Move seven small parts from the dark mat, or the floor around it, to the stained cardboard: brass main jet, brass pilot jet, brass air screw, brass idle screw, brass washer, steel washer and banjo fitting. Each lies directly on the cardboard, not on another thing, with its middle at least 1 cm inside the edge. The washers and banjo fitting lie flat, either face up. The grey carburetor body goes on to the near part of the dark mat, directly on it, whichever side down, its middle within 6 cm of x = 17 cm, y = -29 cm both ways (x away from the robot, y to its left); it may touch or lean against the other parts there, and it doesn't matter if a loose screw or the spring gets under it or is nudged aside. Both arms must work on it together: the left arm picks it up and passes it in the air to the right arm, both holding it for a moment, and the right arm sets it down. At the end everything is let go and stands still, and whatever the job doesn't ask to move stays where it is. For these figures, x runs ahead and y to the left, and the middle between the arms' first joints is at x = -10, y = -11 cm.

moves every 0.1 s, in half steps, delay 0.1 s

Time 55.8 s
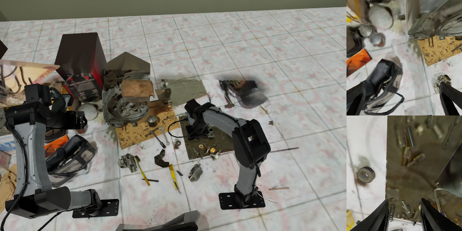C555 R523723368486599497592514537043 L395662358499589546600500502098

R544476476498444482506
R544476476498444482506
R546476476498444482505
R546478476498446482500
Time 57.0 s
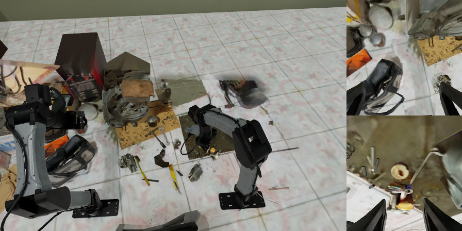C555 R540724359518598488553501585050 L395662358499589546600500502098

R507498491500490500500
R502498496504494502500
R500500500504496504500
R500500502506498504500
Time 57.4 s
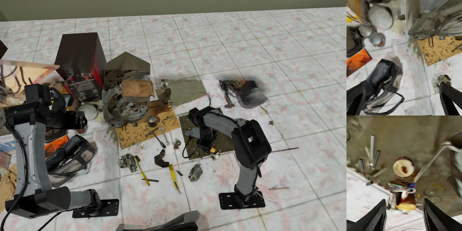C555 R542727356520597487550502587050 L395662358499589546600500502098

R498494504506498504500
R496490504506498504500
R496486506506498504500
R498486504506498504500
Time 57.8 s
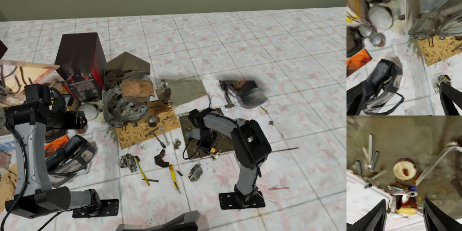C555 R542728357520597487550501587050 L395662358499589546600500502098

R498486504
R498484502
R498482504
R498482504
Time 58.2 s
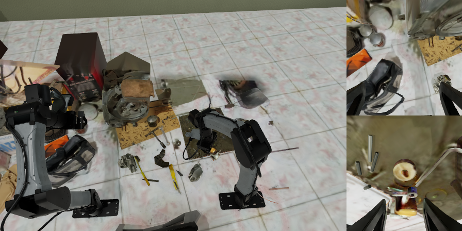C555 R542728357519597488549501587050 L395662358499589546600500502098

R498482504
R498482504
R498482504
R498484504
R498488502
R498494500
hold
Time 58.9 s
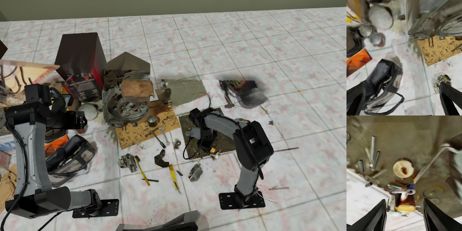C555 R541726357518598490549500587050 L395662358499589546600500502098

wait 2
R500504498502498504493
R500510498503494508493
R502516496505492510495
R500522498507490515500
